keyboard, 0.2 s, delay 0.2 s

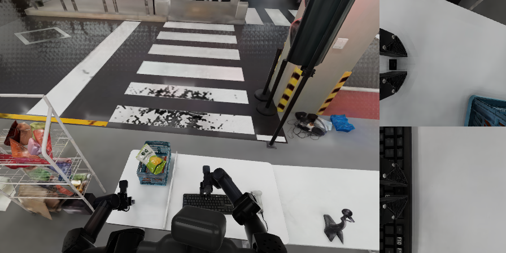R 129 1293 573, 0 100 4, 100 0 -1, 13. L -394 1312 522, -5 94 34, 99 0 15, 23. Camera 1332, 1 72 69, 100 -2 0

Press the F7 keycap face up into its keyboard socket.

R> d1 w1 x13
